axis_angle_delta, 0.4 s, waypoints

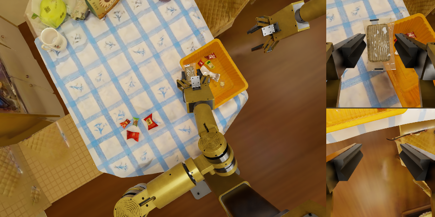R 560 -361 171, 15 7 -99, 96 -23 13, 59. L 569 -73 183, 54 -31 -78, -38 -92 10, 47. Camera 475 109 908, 4 -2 -100, -51 -86 0

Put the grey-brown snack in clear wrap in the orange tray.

right position: 0.0 0.0 0.0; gripper: 6.0
left position: -0.2 -6.8 -8.3; rotation: -0.07 -0.32 -0.95 15.6; gripper: 0.1
